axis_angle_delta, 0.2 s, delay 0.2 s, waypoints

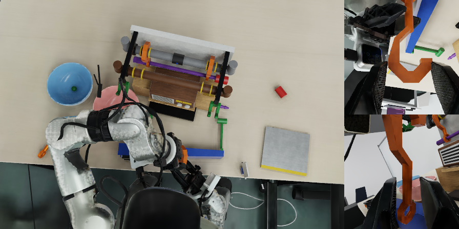R 173 3 97, 54 71 45, 84 -43 -32, 25. L 185 -8 167, 5 -40 -91, 96 29 -7, 47. Camera 77 -5 940, 26 3 -97, 13 -99 0

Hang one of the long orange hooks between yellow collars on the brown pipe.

right position: 0.1 0.1 0.0; rotation: 0.05 0.32 0.94 0.7; gripper: 0.0
left position: 0.0 0.0 0.0; rotation: -0.96 -0.10 0.28 0.1; gripper: 3.4
